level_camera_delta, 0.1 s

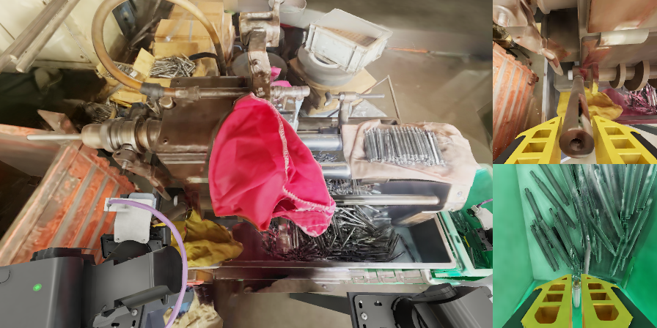R 755 807 136, -2 100 6, 100 2 9, 5. L -189 457 103, -2 74 67, 100 5 -3, 26. Camera 539, -1 88 48, 100 1 0

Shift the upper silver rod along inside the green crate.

R501484477471504495496 L500500500500500500474
